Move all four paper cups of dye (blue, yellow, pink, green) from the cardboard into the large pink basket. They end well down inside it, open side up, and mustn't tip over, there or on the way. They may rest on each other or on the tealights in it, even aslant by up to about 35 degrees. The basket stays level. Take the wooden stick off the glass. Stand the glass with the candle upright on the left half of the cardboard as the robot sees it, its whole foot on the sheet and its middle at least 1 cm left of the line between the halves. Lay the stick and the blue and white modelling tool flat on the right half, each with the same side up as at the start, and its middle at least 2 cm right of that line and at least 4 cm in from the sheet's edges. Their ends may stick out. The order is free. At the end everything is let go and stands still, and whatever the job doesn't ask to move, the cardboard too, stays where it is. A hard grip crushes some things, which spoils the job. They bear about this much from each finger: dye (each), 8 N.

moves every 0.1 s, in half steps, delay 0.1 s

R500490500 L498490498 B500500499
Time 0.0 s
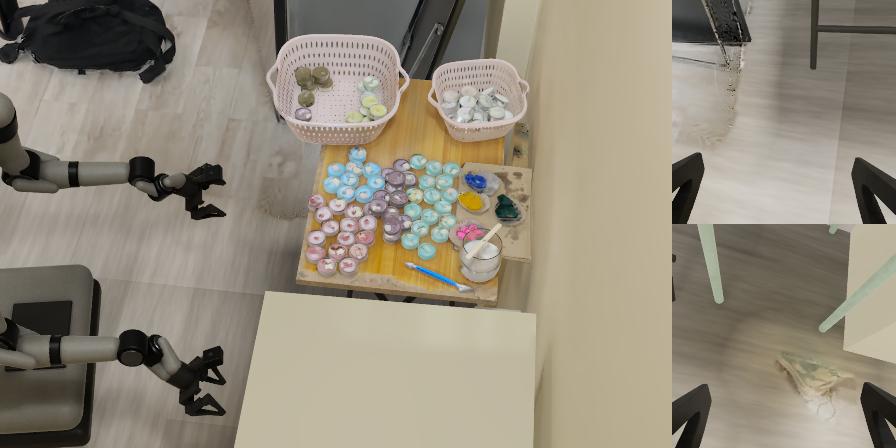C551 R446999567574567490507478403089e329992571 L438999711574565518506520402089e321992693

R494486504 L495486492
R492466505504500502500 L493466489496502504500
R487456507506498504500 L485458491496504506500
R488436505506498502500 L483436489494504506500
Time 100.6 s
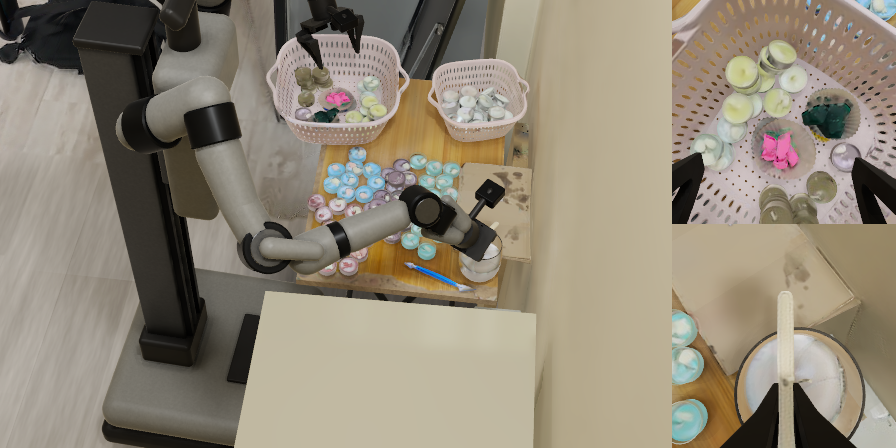C551 R579922583538582543575500434008e479867538 L511905693527586457415501448089e428807716

R500460500
R503466508500504498500
R506478513500510498500
R509490525502522500500
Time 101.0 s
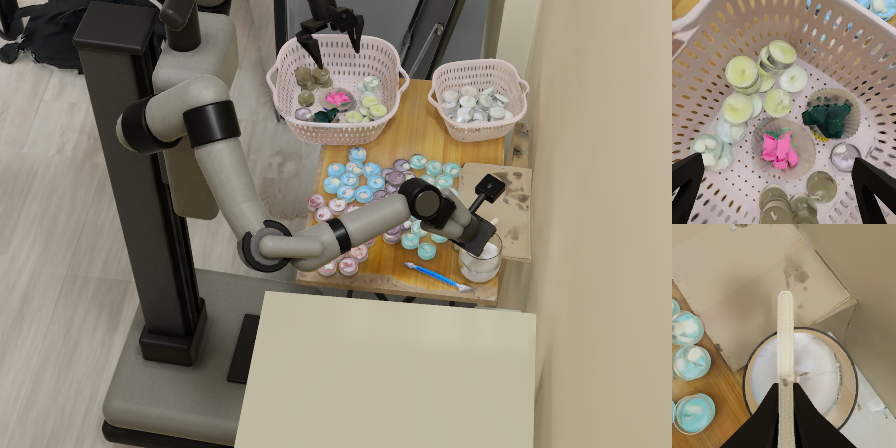C551 R578918583539583541574499432008e480866538 L511905693527586457415501448089e428807716

R513488538504528499500
R509496551504532499500
R509498551504534499500
R509496551504534499500
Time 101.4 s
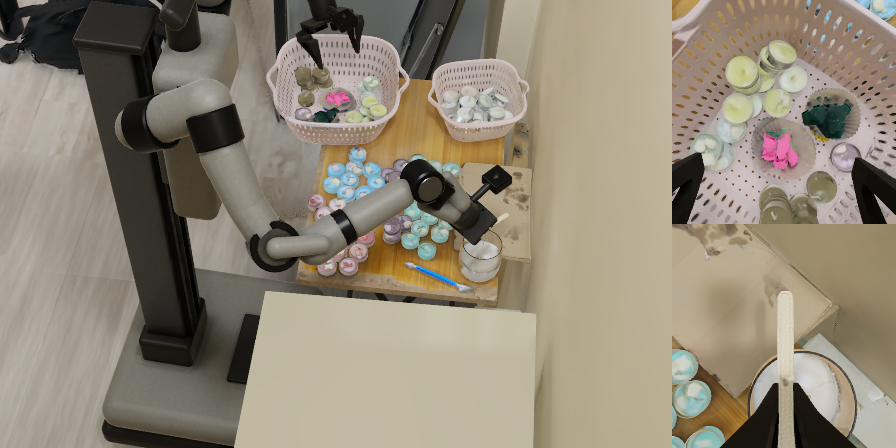C551 R581916587548582531557497418008e482873545 L511905693527586457415501448089e428807716

R509494551506534501500
R510494553506534501500
R510494555506534499500
R512496553504534499500
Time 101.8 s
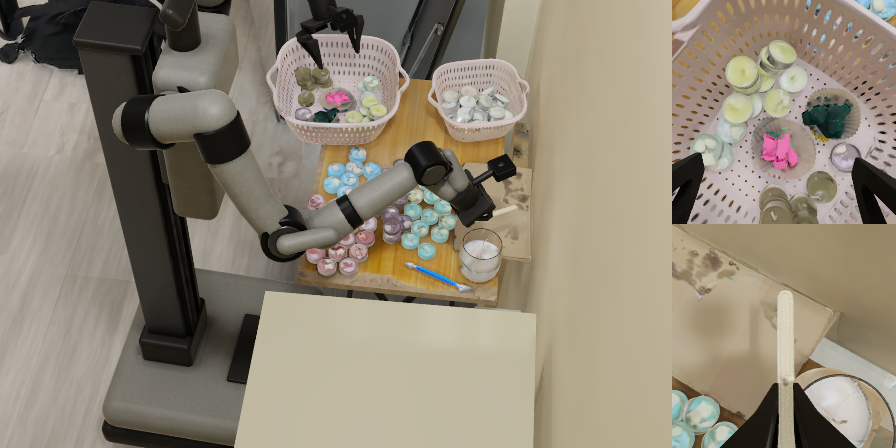C551 R584915595555582518535498406008e485885562 L511905693527586457415501448089e428807716

R510498545504536501500
R510498543504536501500
R510496545504536501500
R508512545506532501500
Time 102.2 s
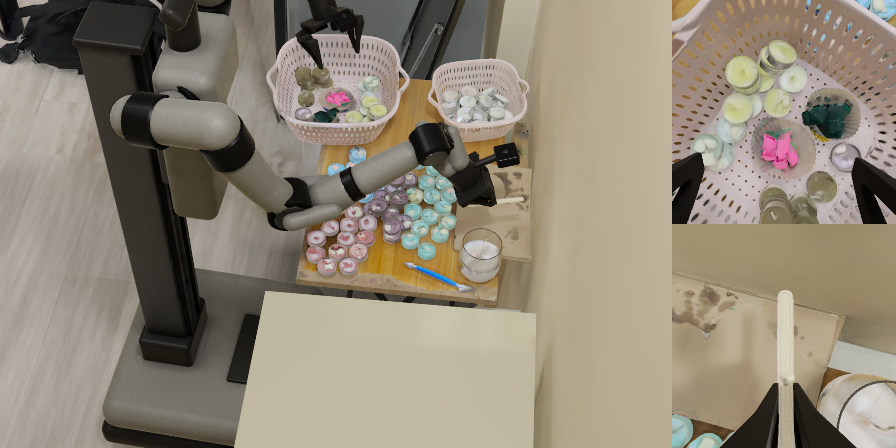C551 R587914602558581504510497401008e487892584 L511905693527586457415501448089e428807716

R506528542506526501500
R505552528504516501500
R502566522504508501500
R500562510
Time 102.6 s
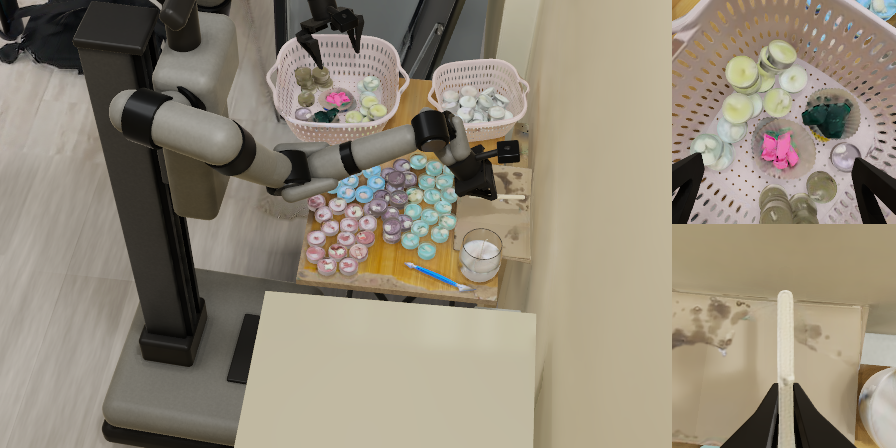C551 R588921610558581497496499400008e485892602 L511905693527586457415501448089e428807716

R498556502e488504525
R502542500e491500526
R499536508
R501528508
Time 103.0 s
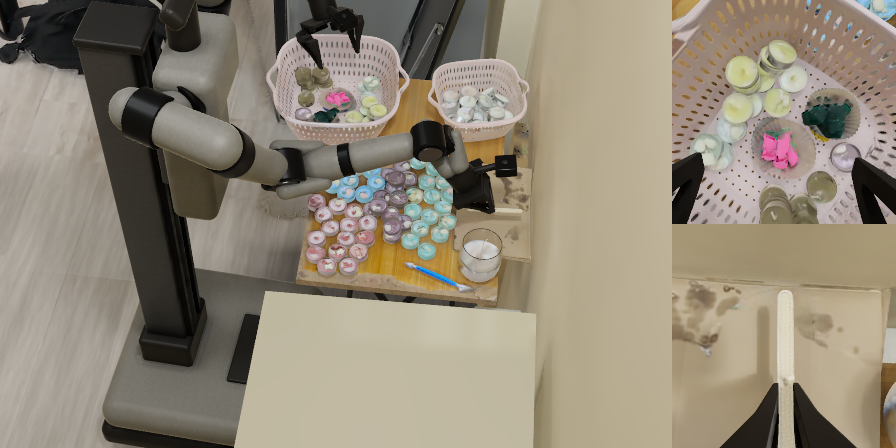C551 R588931610558581495494498400008e483893605 L511905693527586457415501448089e428807716

R500518500
R500516500
R500516500e497498515
R500520498e497498515
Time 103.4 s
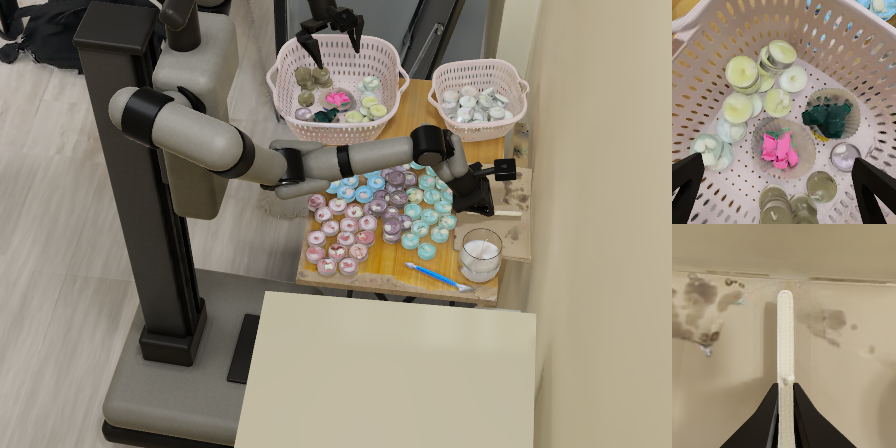C551 R589935611558581495495498400008e483893605 L511905693527586457415501448089e428807716

R498518502
R498510502
R500510500
R500510500
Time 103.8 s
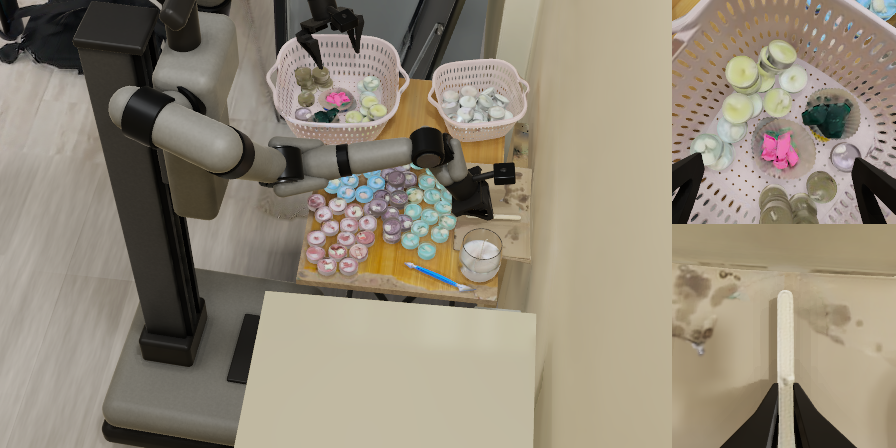C551 R589937611558582496494498400008e482893607 L511905693527586457415501448089e428807716

R500510500502500502514
R500504498502502500511
R500502498502502500507
R502498498
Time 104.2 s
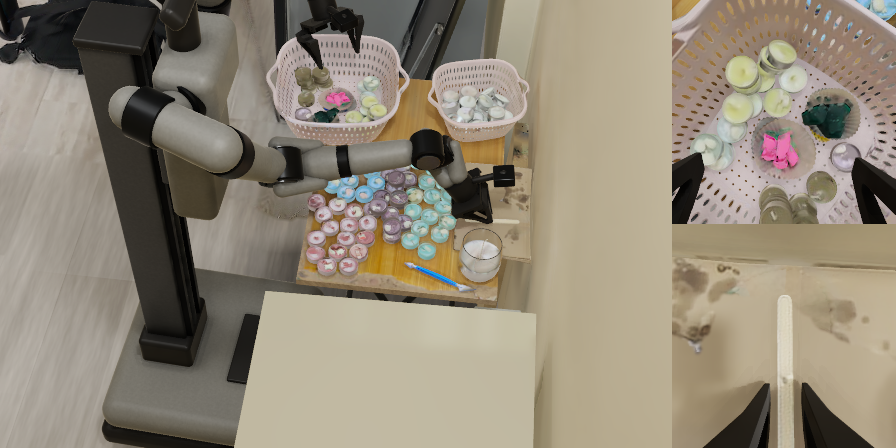C551 R588939611557582496495499400018e482894607 L511905693527586457415501448089e428807716

hold
hold
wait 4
R500486500
R500472500
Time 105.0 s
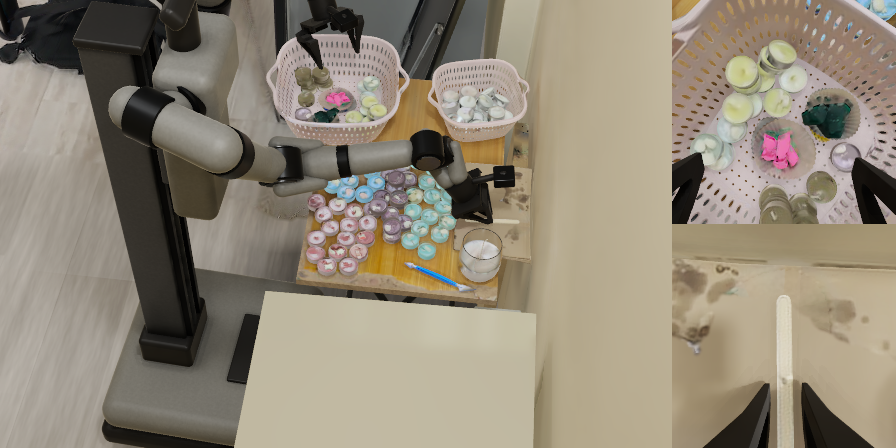C551 R588939611557582496494499400018e482893607 L511905693527586457415501448089e428807716

R497442496500498498508
R493422493500496498508
R479414475499490496540
R462424458499486496536
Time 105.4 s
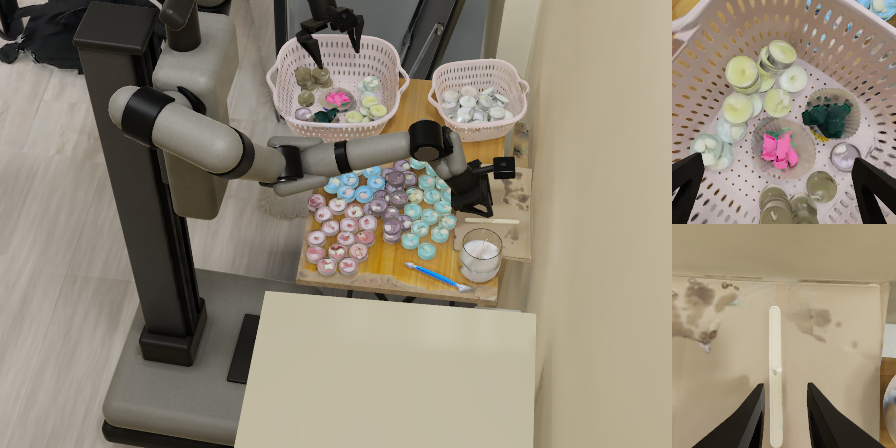C551 R587929609558582497494500400031e481894606 L511905693527586457415501448089e428807716

R457446445499486494523
R456466447499486494505
R456476451497486496500
R454484451497486496529
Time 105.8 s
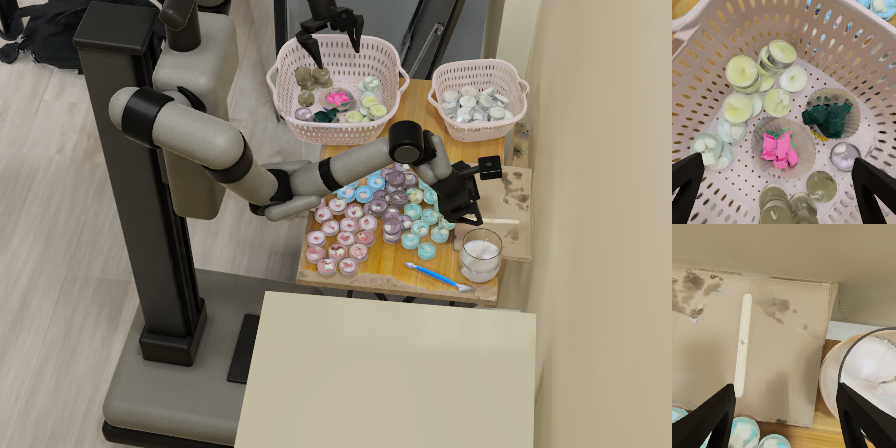C551 R578919598561579502502501400060e477901594 L511905693528586457415501448089e428807716

R456488449497486496529
R451498444498488498518
R469498451494496499500
R477498462496494499500
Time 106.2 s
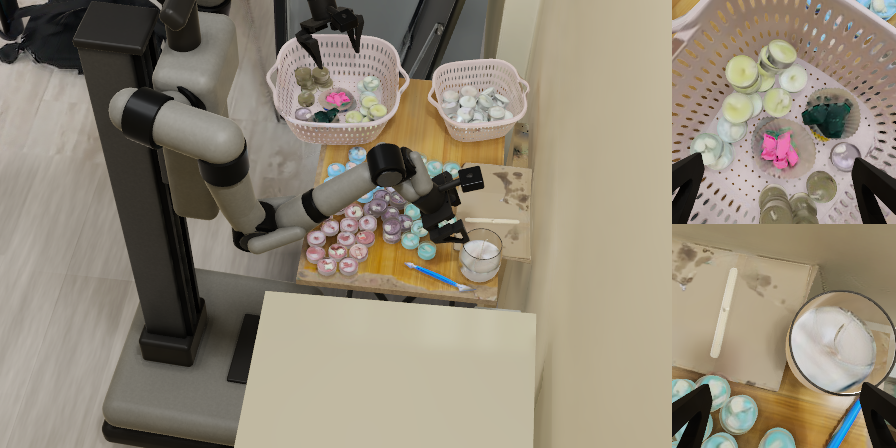C551 R570917589563578508511502401088e470905578 L511905693528586457415501448089e428807716

R477500466498492498500
R475502462498492498500
R481502473
R498504488500494500500
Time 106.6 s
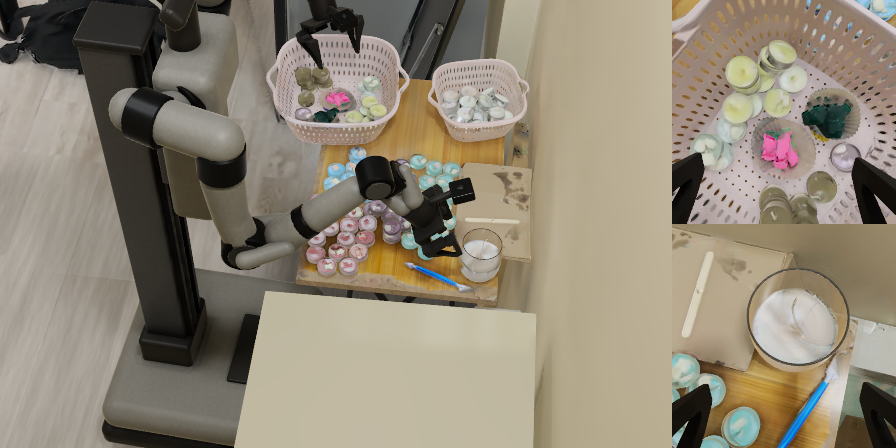C551 R566917582563577508514499401088e466905569 L511905693527586457415501448089e428807716

R511508494
R513508495
R513502495
R516498501
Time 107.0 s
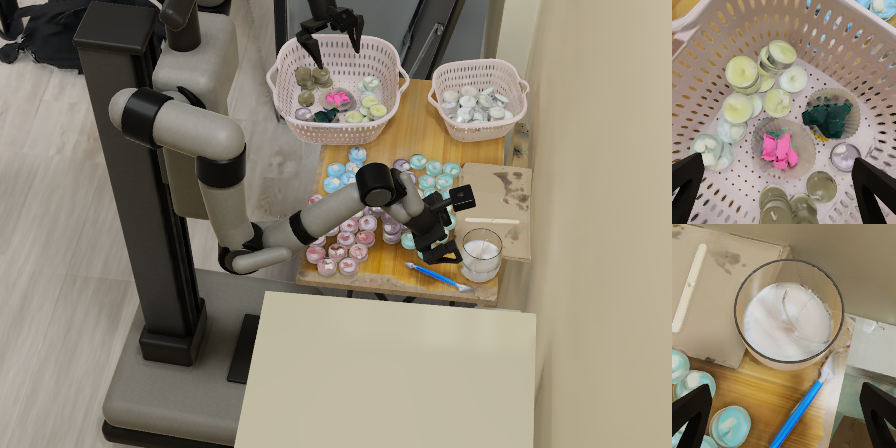C551 R567919580563577509515499401088e465905567 L511905693527586457415501448089e428807716

R517500503
R515502505
R513498506
R507496505
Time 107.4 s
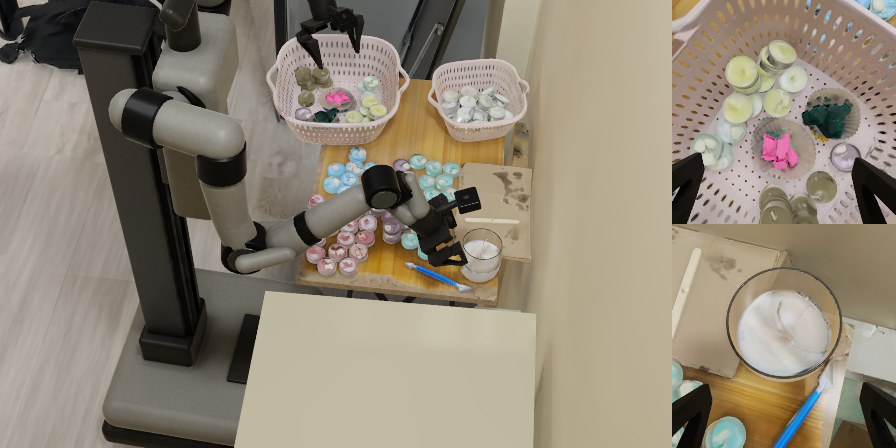C551 R569920580563577509515499401088e467904566 L511905693527586457415501448089e428807716

R505494505
R503494506
R503494504
R503494504
R503494504
R502496502
hold
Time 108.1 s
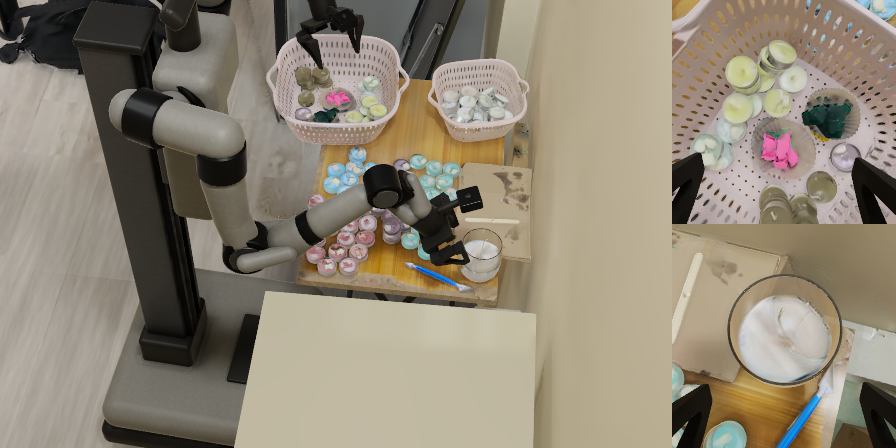C551 R570920580563577509516499401088e467904566 L511905693527586457415501448089e428807716

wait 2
R506504501
R513510502
R521520504
R528522509
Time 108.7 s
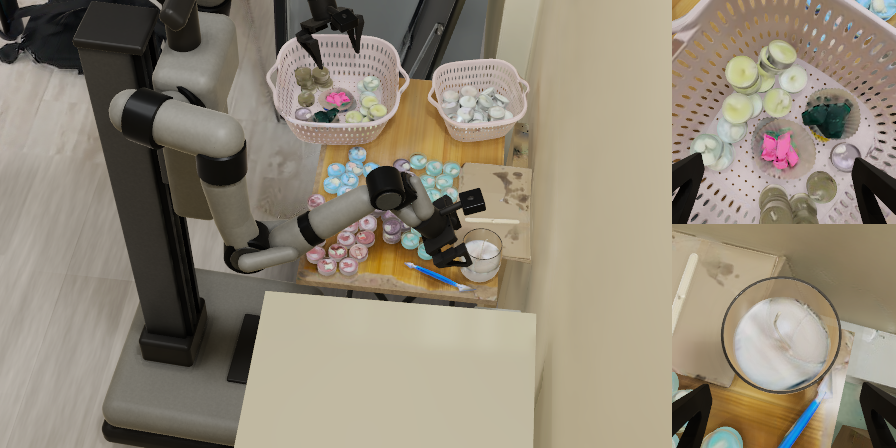C551 R572922580563577509515499401088e468903566 L511905693527586457415501448089e428807716

R520514509
R520508507
R521508506
R518510509
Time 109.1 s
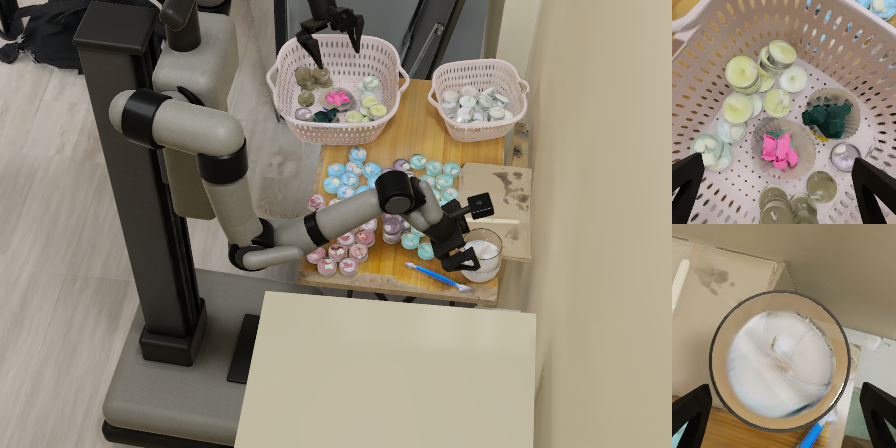C551 R576925580563577509515499401088e470902567 L511905693527586457415501448089e428807716

R514506510
R514504508
R515504505
R513504506
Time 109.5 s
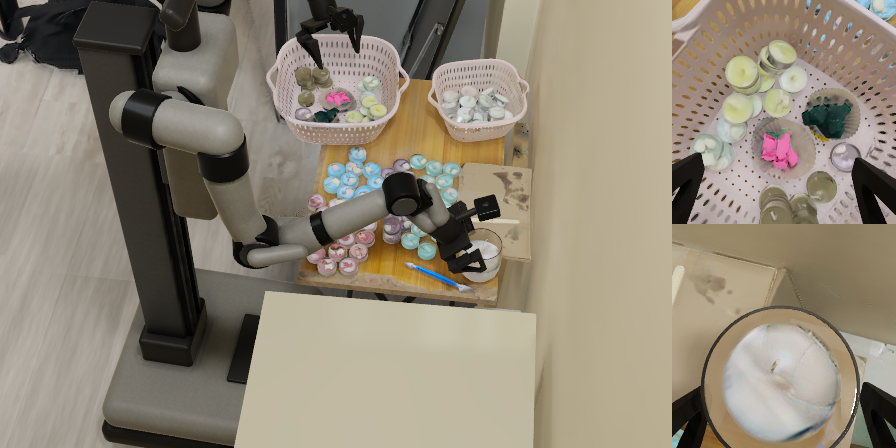C551 R579927581563577509515499401088e472901567 L511905693527586457415501448089e428807716

R512502508
R512502508
R509500506502498498492
R503498506502498500492
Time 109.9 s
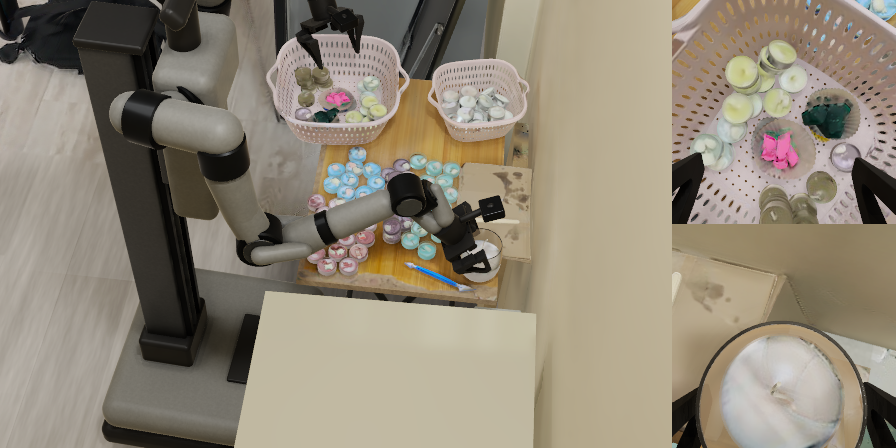C551 R581928581563577509515500401087e474900568 L511905693527586457415501448089e428807716

R498500502500498500485
R500498502500500500485
R500498502500500500492
R498500502500500500492
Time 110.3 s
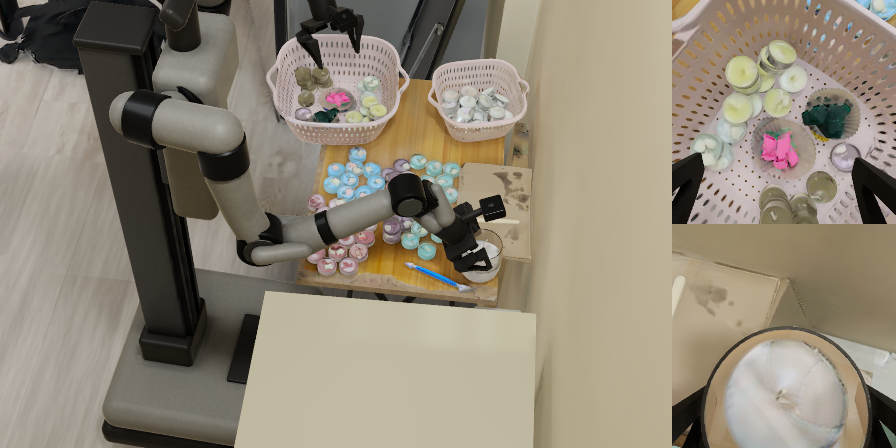C551 R582928582563577510516500401083e474900568 L511905693527586457415501448089e428807716

R498500500500500500492
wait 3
R500490502
R500480502
R502462510
R508446519
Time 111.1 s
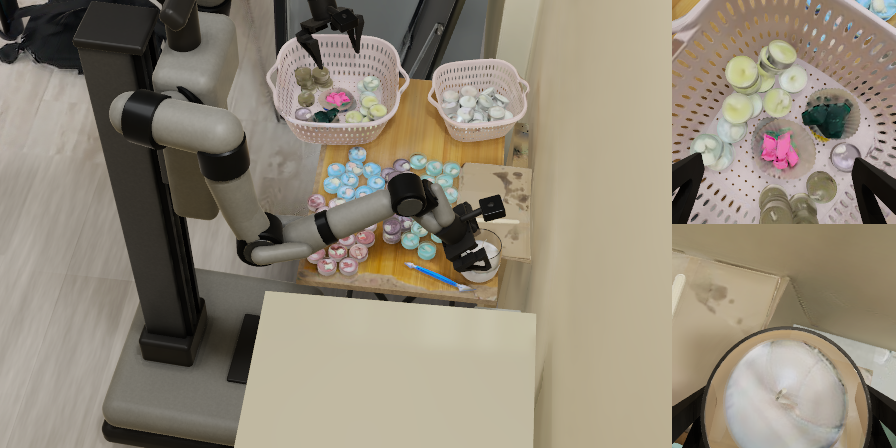C551 R581928582562578510516500401083e474900568 L511905693527586457415501448089e428807716

R518440543499496494490
R522446565499494494490
R516464554
R515476550500492498490
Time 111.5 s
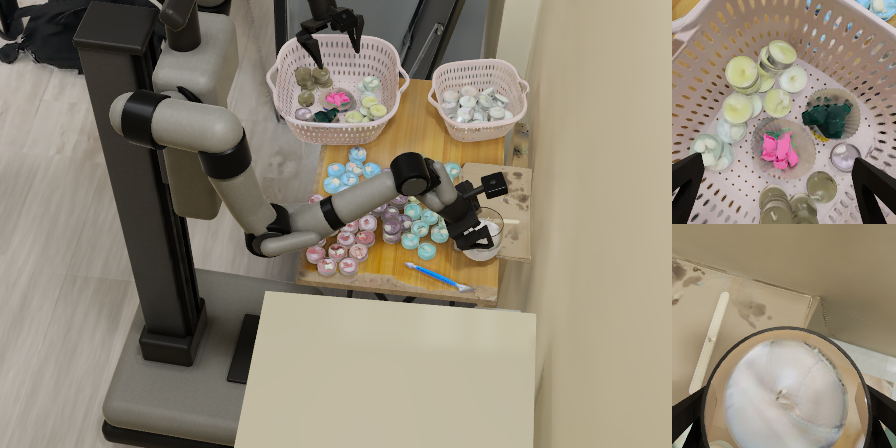C551 R582921592562577513519501402083e478898572 L511905693527586457415501448089e428807716

R516486556500486498490
R516484566499484496490
R519480568501482496490
R521478571501480496490
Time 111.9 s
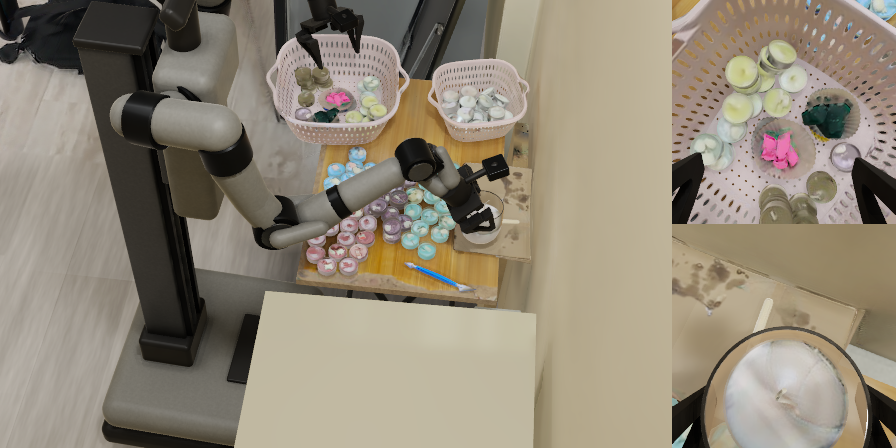C551 R583921602559579517528500404083e481896575 L511905693527586457415501448089e428807716

R521478567501480496490
R521480569501478496490
R521482571501478496490
R521478569501480494490
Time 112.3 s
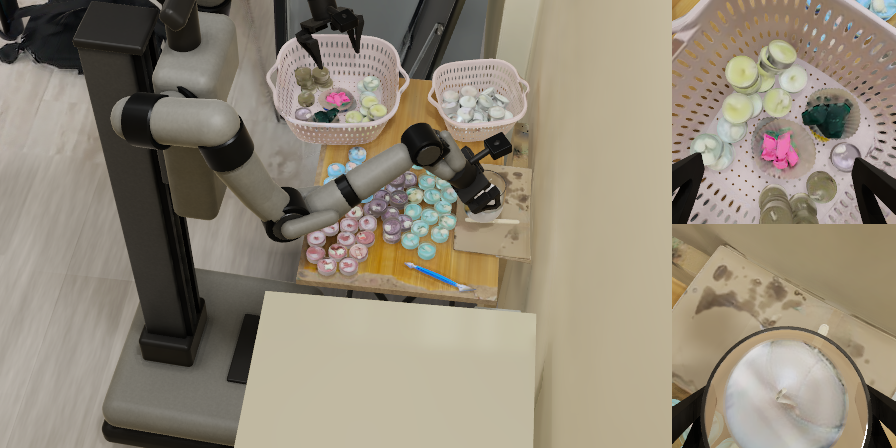C551 R586921616556579526541501409083e486891576 L511905693527586457415501448089e428807716

R520484563501482494490
R518488556501484496490
R515492548501488496490
R512488532501492496490
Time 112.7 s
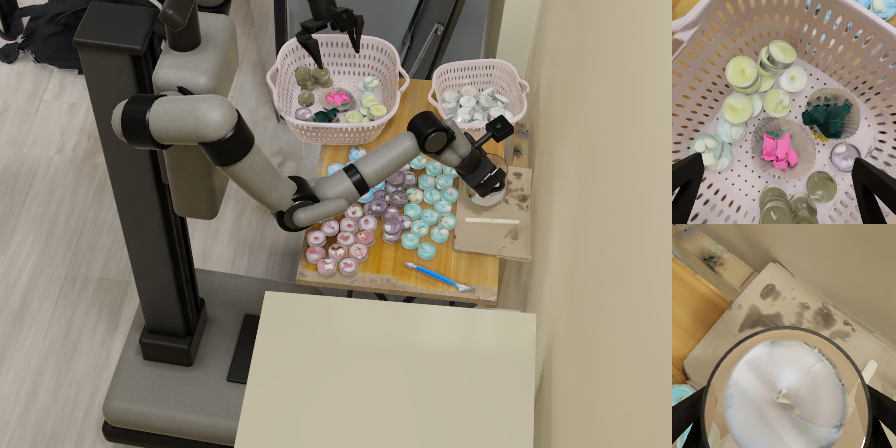C551 R588922628553578533552501414083e490887578 L511905693527586457415501448089e428807716

R511492524501494496490e513482504
R511498518
R509500517
R510500512
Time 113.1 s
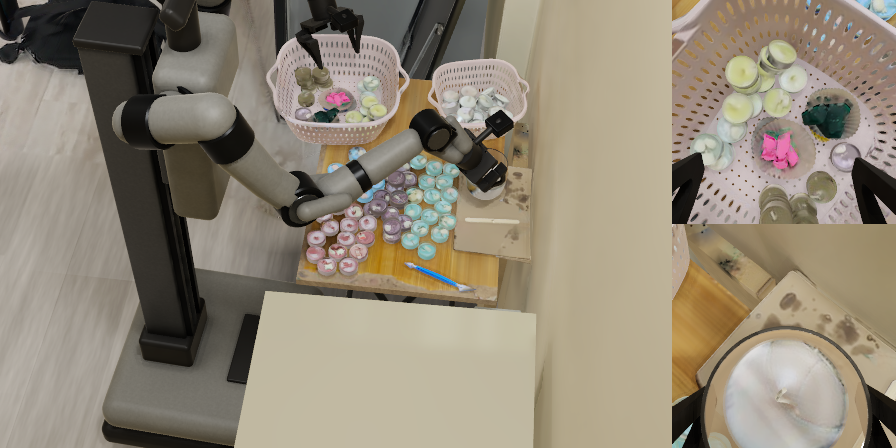C551 R588924632552578535555501417083e491885579 L511905693527586457415501448089e428807716

R510492510
R507496507
R507500505
R507504503
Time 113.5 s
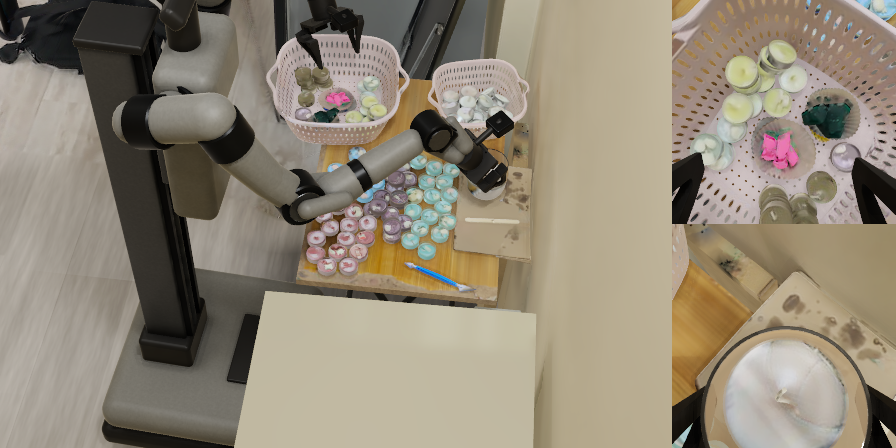C551 R589926633552578535555501417083e491885580 L511905693527586457415501448089e428807716

R505500503
R505500503
R504498501500500498514
R505496503500500498508
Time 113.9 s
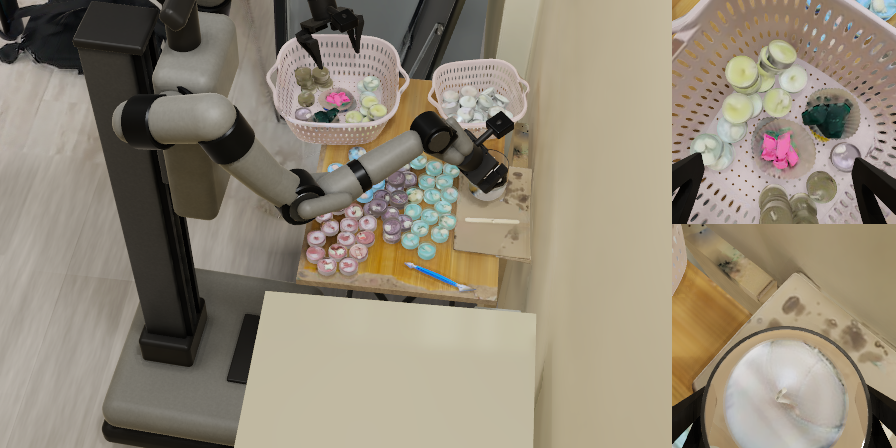C551 R590926634553577536555501417083e491885581 L511905693527586457415501448089e428807716

R502496502500500498507
hold
hold
hold
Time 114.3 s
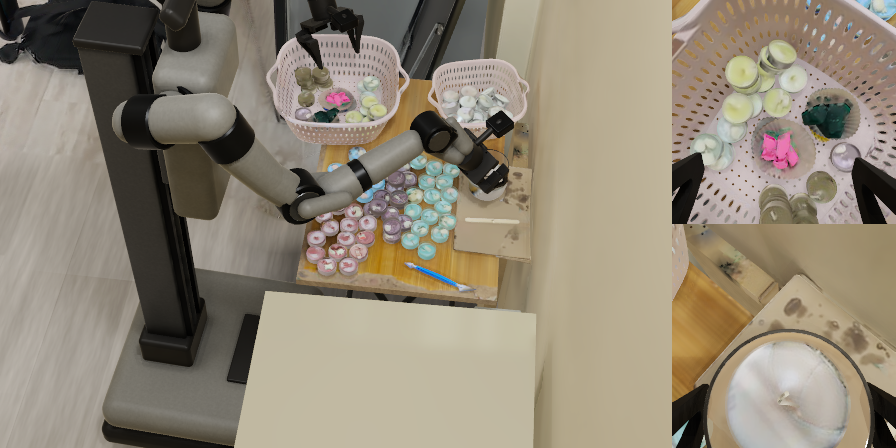C551 R590926634553577536555500417089e491885581 L511905693527586457415501448089e428807716

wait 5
R500490500
R500482500
R493462495
R486448488
R477446476500506502500
R469456463501512506500
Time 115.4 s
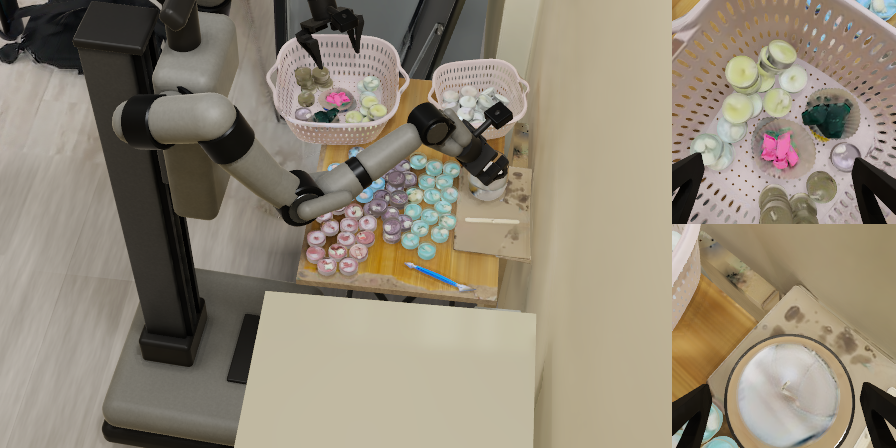C551 R588918633554576535555499417089e491885580 L511905693527586457415501448089e428807716

R460476450501522508500
R454502439502530512500
R452522440503534516495
R457522443503536516495
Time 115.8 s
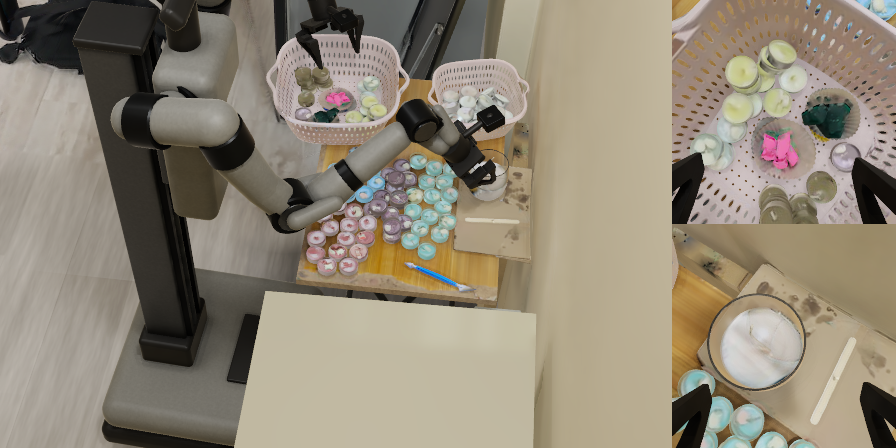C551 R581913622556579525541500409088e486891581 L511905693527586457415501448089e428807716

R459520444503538514494
R461520442504538511500
R457524443505536513492
R457520441503538516493
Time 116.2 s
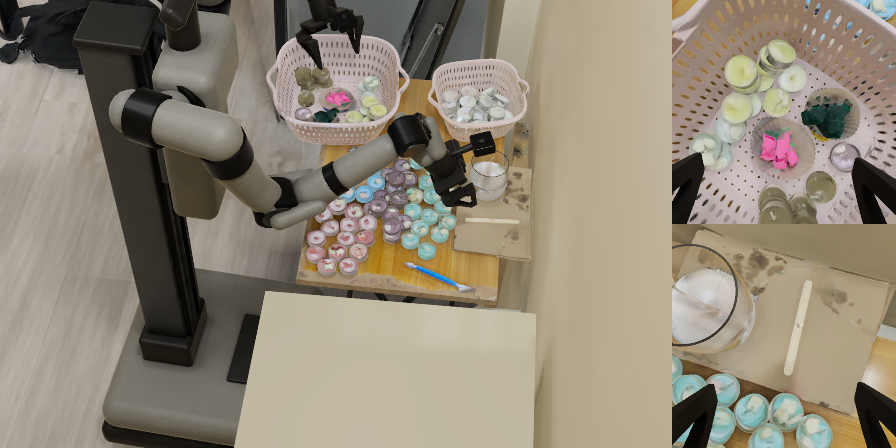C551 R574917610555583511515503401081e479898590 L511906693527586458415501448089e429806716

R456512439503540516495 L500492498
R459506443503538514500 L500494498
R459508441503538514495
R457516441505538515495 L500506502e530480509
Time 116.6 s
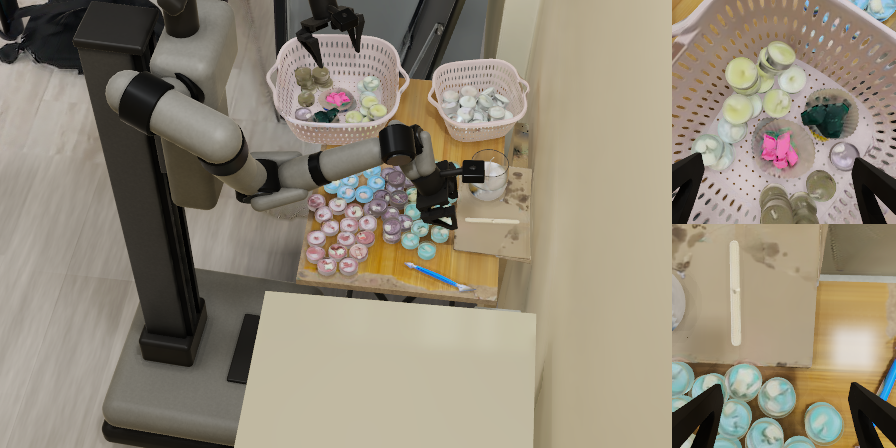C551 R567921598550587497489503401074e471895600 L511904693527586457414502448089e435799718

R457514445505536513495 L496508501
R467510455504530509500 L500506498
R471512465502524510500 L504504499
R482510479501514506500
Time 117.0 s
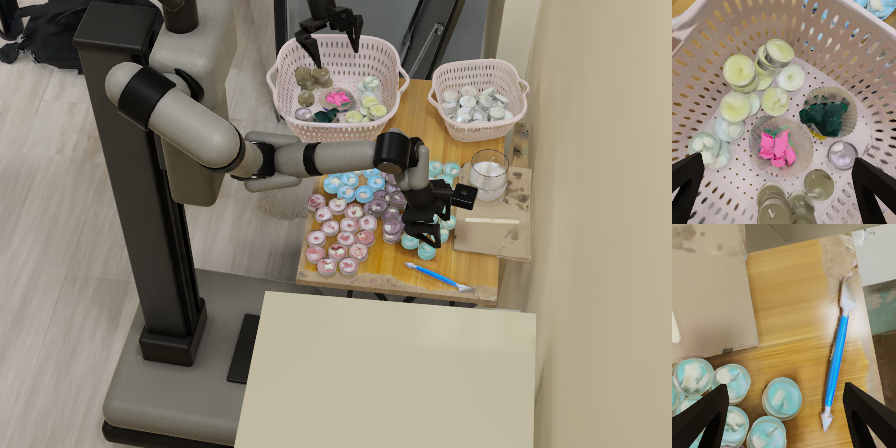C551 R560923588541590487466502406068e469892609 L511905693527586457414501448089e437797719

R485506483503512506500
R484508479503514506500
R484508479501514506500
R485508484501510504500
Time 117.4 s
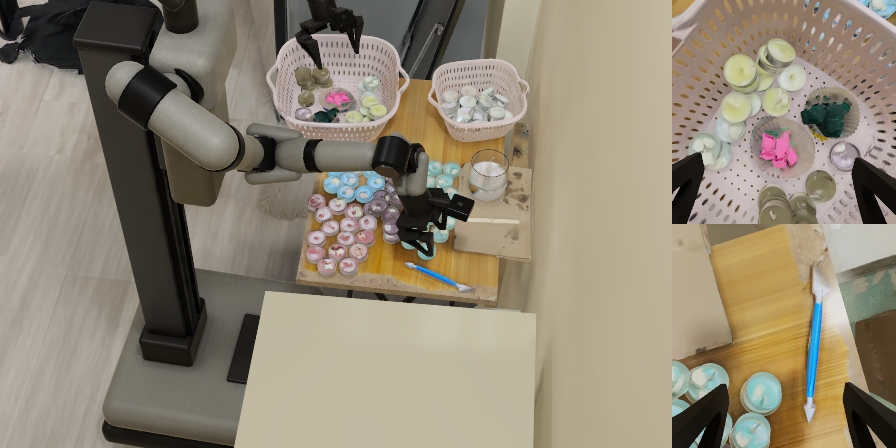C551 R558924584537591484458501409068e470890613 L511906693527586457415501448089e438797719

R487506484503510504500
R490506488503508504500e504482522
R490504488500508502495e504480524
R493502497504506501495
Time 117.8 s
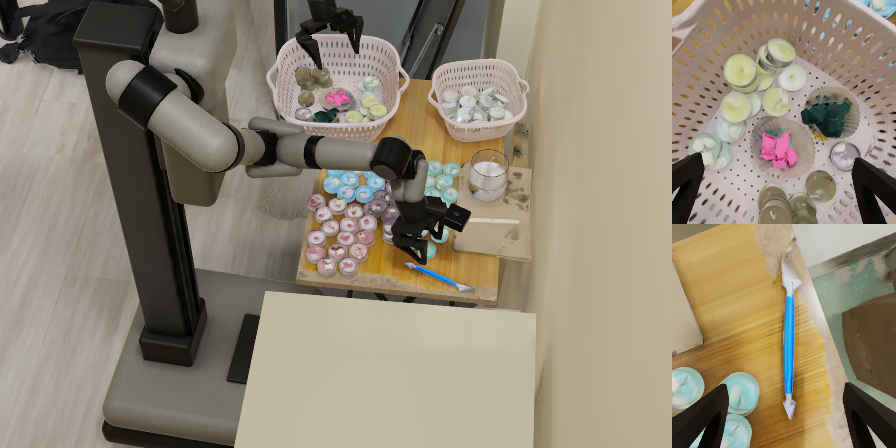C551 R555925580533592480452498412067e471889615 L511906693527586457415501448089e438797719

R493504497504506501494
R496502499
R496504499
R496504499
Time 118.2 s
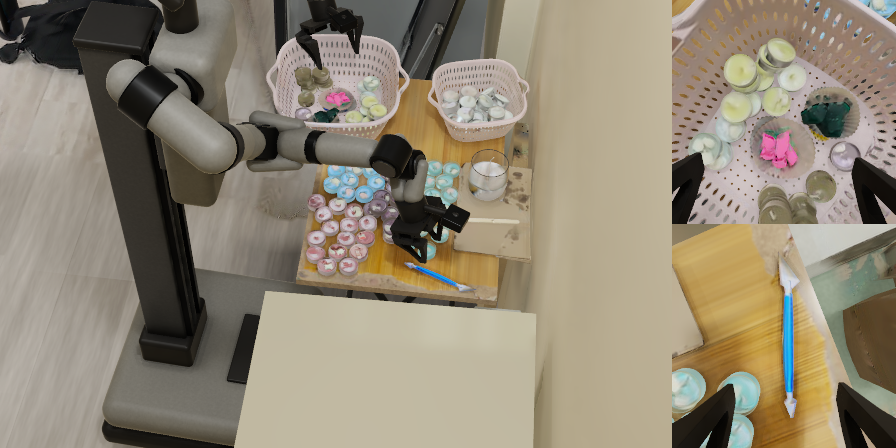C551 R555925580533592481450500413060e471887618 L511906693527586457415501448089e438797719

R498502498
hold
R498502498
hold
hold
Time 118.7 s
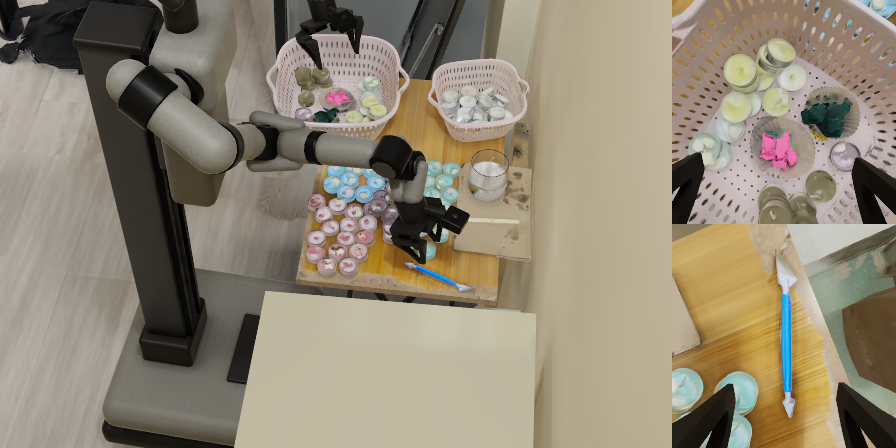C551 R555926580532593481450500413060e471887617 L511906693527586457415501448089e438797719

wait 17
R504508497500500500495
R507520495500500500495
R513536494500500500492
R515540495500498500492
R514526497500498500492
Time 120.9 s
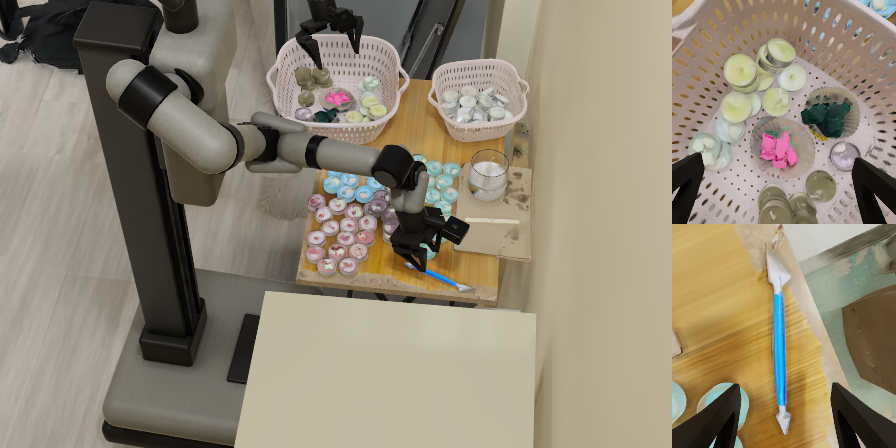C551 R555933578531593481449499414051e471887617 L511906693527586457415501448089e438797719

R518514497500498498492
R518514497499500496492
R514518497502500498492e507492503
R509510502502500498492
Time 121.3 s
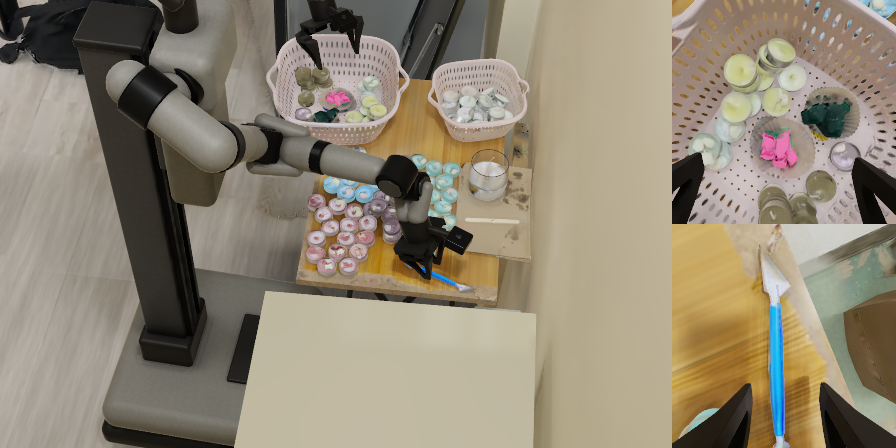C551 R557938577531593481449499414039e472887616 L511906693527586457415501448089e438797719

R506506499500500500492
R508506499500500500492
R506512497500498500495
R512504498
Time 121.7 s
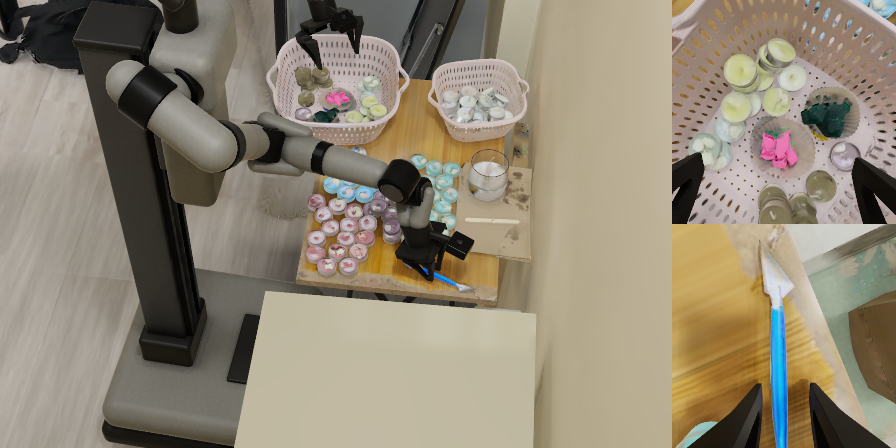C551 R558941576531593481449500414027e473886616 L511906693527586457415501448089e438797719

R512502498
R510508498
R508504499500500498495
R506498501500500498495
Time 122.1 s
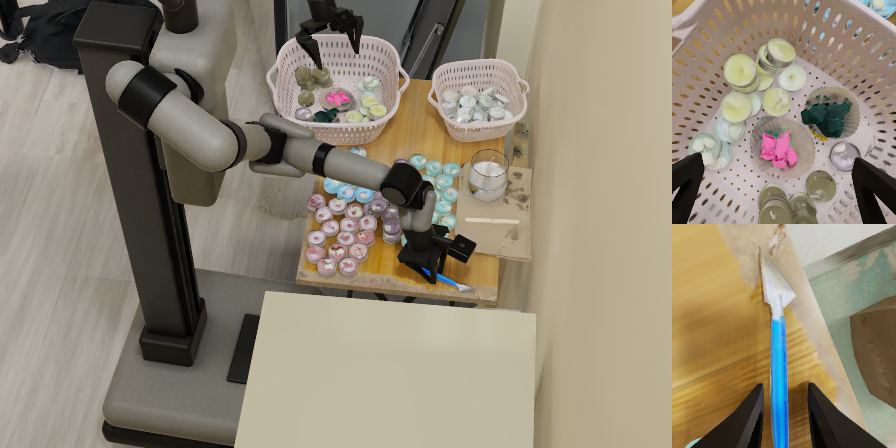C551 R559942576531593481449500414025e474886616 L511906693527586457415501448089e438797719

R502498502500500500492
R501498504500500500492
R501500504500500500492
R503498504500498500494
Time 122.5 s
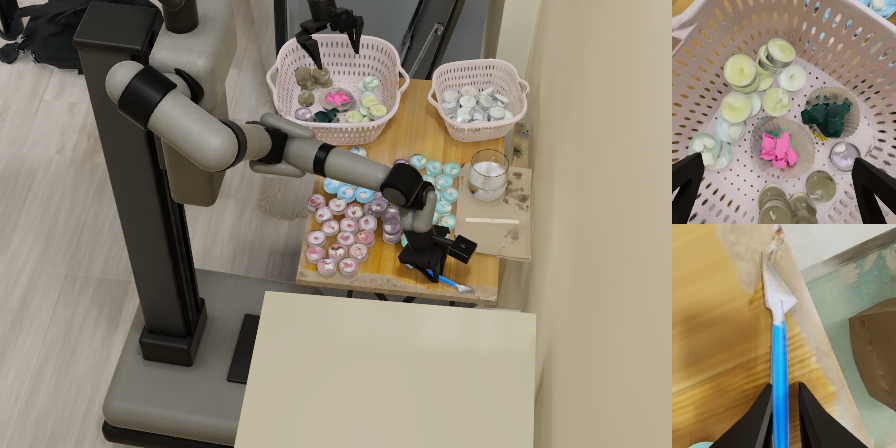C551 R559942575532593481449499414014e474886616 L511906693527586457415501448089e438797719

R503496504500498500495
R501498504500500500495
R500498502500500500495
R500498502500500500495
